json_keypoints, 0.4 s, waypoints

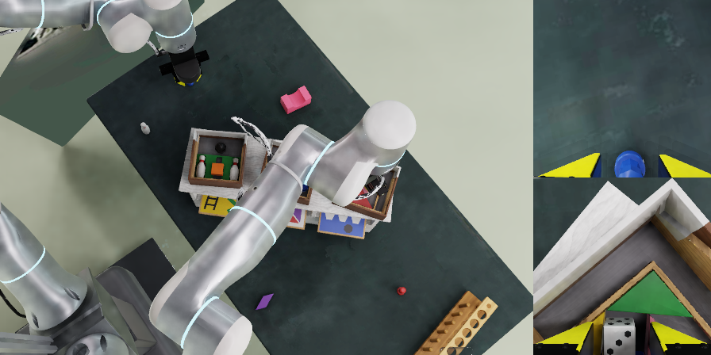R 790 -129 185, 10 -1 -99, -10 -100 0, 33. L 620 424 32, -2 -11 -99, -97 25 0, 31. Camera 362 -313 1533, 17 23 -96, 81 -59 0
{"right": {"points": [777.1, -127.0, 304.0, 792.3, -102.0, 184.6, 787.0, -155.2, 184.8]}, "left": {"points": [623.1, 436.4, 151.1, 595.7, 430.0, 31.8, 644.7, 417.3, 31.9]}}

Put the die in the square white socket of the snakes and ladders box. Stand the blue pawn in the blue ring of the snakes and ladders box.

{"right": {"points": [776.1, -126.6, 302.1, 789.6, -117.9, 182.8, 787.6, -137.8, 182.8]}, "left": {"points": [623.3, 437.6, 150.5, 610.7, 427.6, 31.2, 630.1, 422.6, 31.2]}}
